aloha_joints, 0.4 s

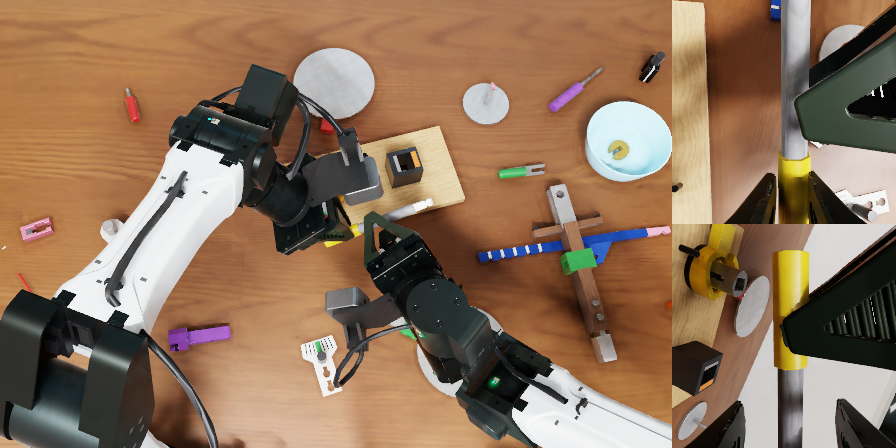R joints 52 74 24 28 24 -99, 288 -15 163, 86 39 -33, 16 41 90, 40. L joints -21 100 77 -58 39 50, 290 31 155, -10 -62 -78, -95 -16 26, 14. Camera 35 35 898, 33 1 -94, 1 -100 0
[-0.373, 1.752, 1.340, -1.015, 0.677, 0.881, 0.15, 0.899, 1.290, 0.427, 0.496, 0.418, -1.733, 0.43]

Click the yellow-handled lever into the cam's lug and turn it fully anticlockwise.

[-0.373, 1.752, 1.340, -1.015, 0.676, 0.881, 0.00, 0.883, 1.295, 0.425, 0.507, 0.393, -1.741, 0.42]
